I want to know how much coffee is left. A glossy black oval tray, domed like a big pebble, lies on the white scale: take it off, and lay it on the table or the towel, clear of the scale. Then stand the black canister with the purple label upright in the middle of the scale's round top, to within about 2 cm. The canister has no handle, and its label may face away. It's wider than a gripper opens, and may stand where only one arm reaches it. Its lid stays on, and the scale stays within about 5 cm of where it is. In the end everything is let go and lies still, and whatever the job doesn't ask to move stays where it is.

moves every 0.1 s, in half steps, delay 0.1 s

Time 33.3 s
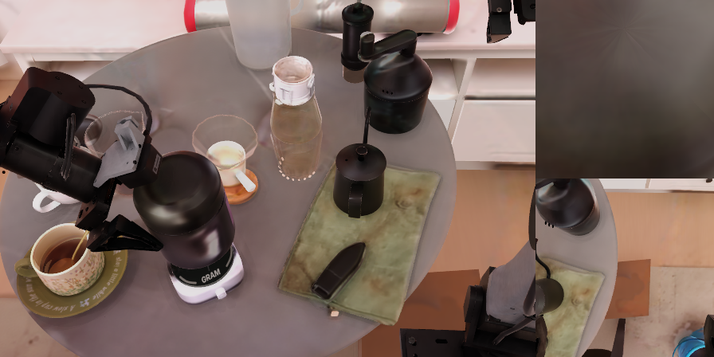C550 R564601381501589545600501496098 L450640348570571498497500400096

L495546492499498508490
L494538496499498508490
L494538496499498508490
L494538496499498508490
L494536498499498508490
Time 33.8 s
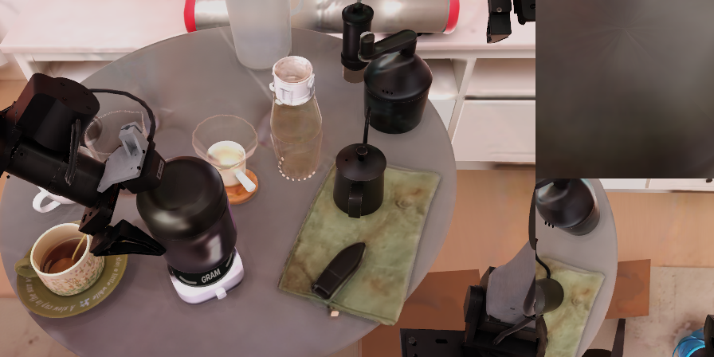C550 R564601381501589545600501496098 L450642347570572498497500400096

L494532498499498508490
L496520498
L498506498
L500500500
hold
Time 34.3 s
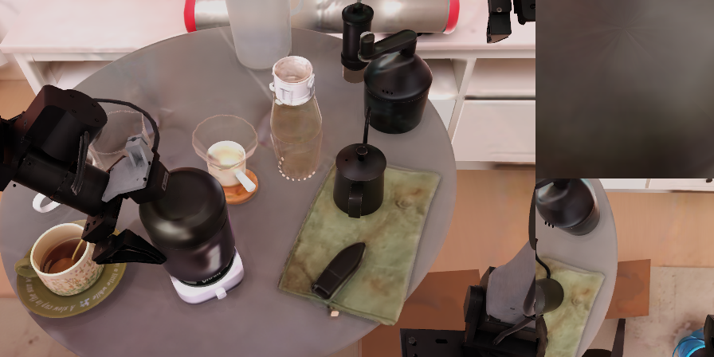C550 R564601381501589545600501496098 L449646347567574498498499400096

hold
L500508500
L500516500
L498522500
L498526498
L498520498
L498518500
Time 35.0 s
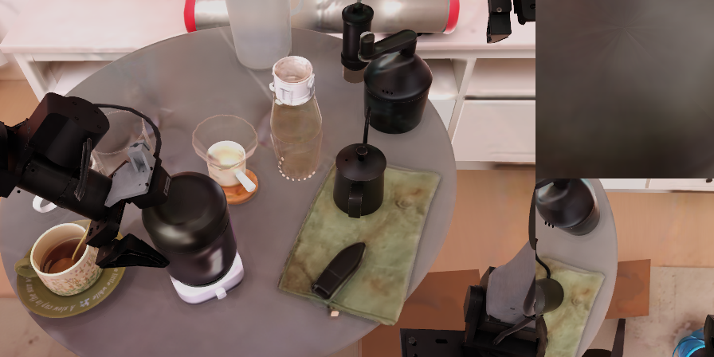C550 R564601381501589545600501496098 L450649347568574498498499400096

L500518500
L500518500
L498514498
L498508498
hold
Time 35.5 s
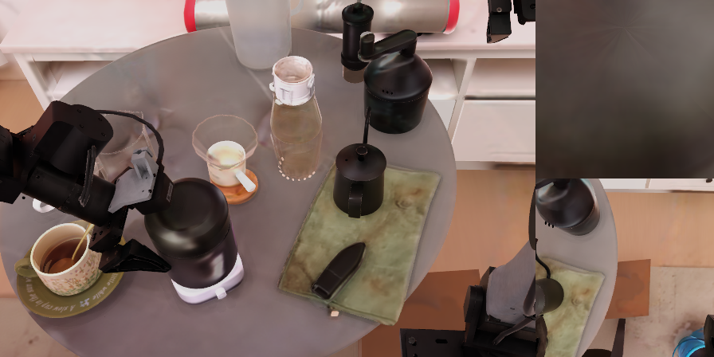C550 R564601381501589545600501496098 L450651347567574498498499400096

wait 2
L500508500
L500512500
L498510500
L496508498
L498506498
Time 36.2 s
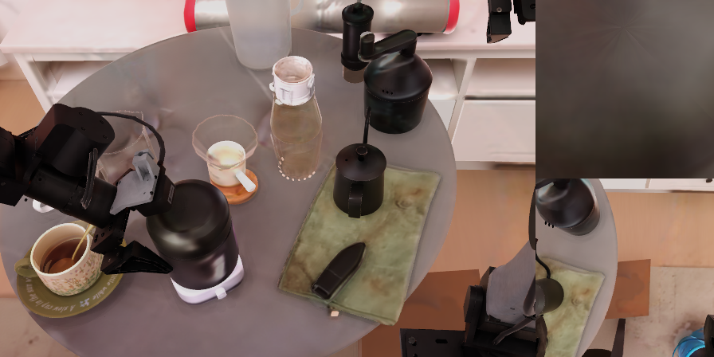C550 R564601381501589545600501496098 L450652347568574498498500400096

L496506498
L496504498
L496504498
L496504498
L496504498
L498504498
L498504498
L498504498
L498504498
L498504498
L498504498
L498504500
L498504500
L498504500
L498504500
L498504500
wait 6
L498502500500500500514
hold
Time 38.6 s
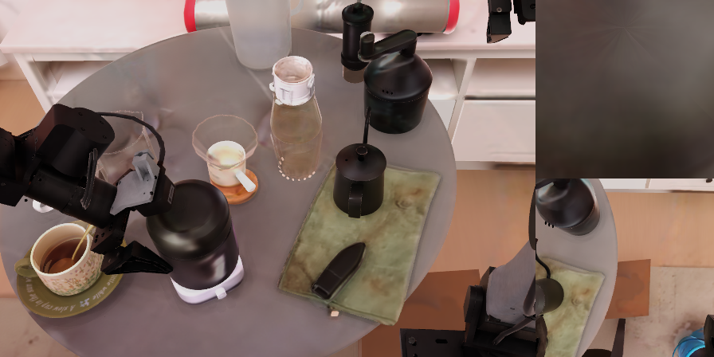C550 R564601381501589545600501496098 L450652347568574498498500400096

hold
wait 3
L486490503
L470482506
L454460504
L448434508
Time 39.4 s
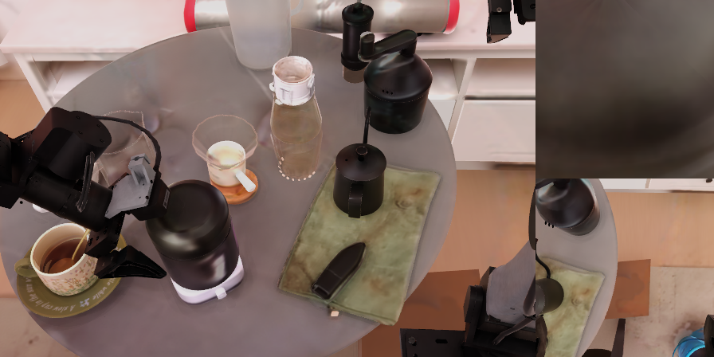C550 R564601381501589545600501496098 L446653346566575497498498400097

L448408506503502492500
L448398504503502492500
L472416506505502490500
L501432510507502485500
L511458509505502490500
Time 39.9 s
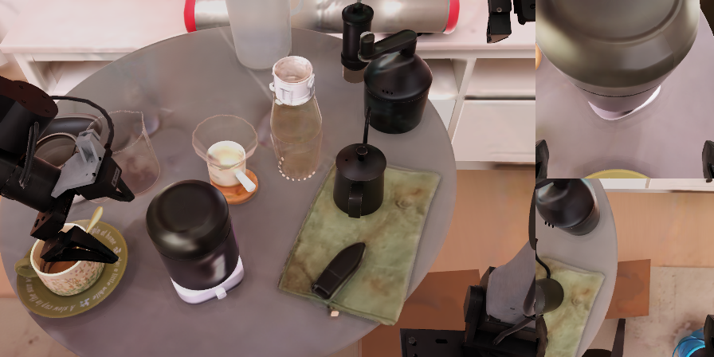C550 R564601381501589545600501496098 L435641346566575496498497400097

L507470508504500494500
L509470509506500494500
L509470509506500494500
L507474510506500494500
L502484506
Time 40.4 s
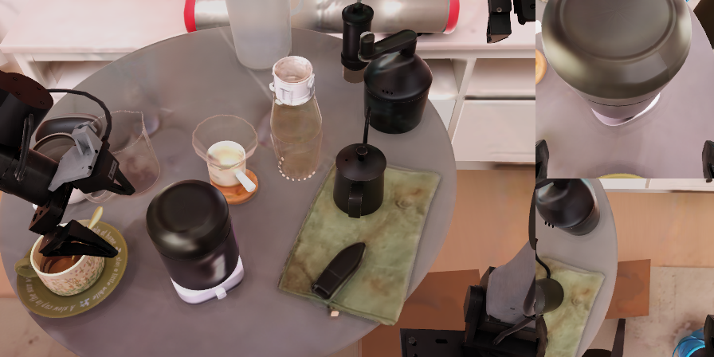C550 R564601381501589545600501496098 L436639347567574497497498400097

L500490504
L500494502
hold
hold
hold
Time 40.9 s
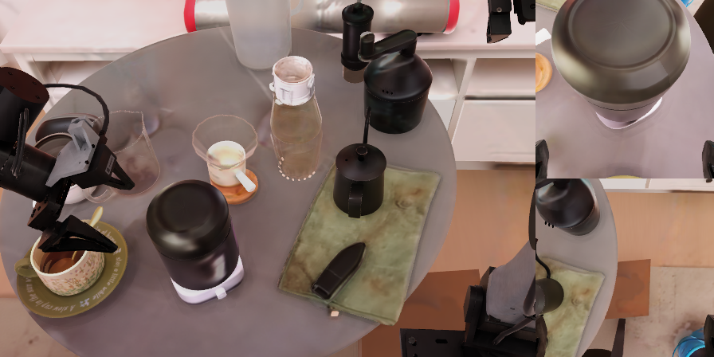C550 R564601381501589545600501496098 L436637347568573497497499400097

hold
hold
hold
hold
hold
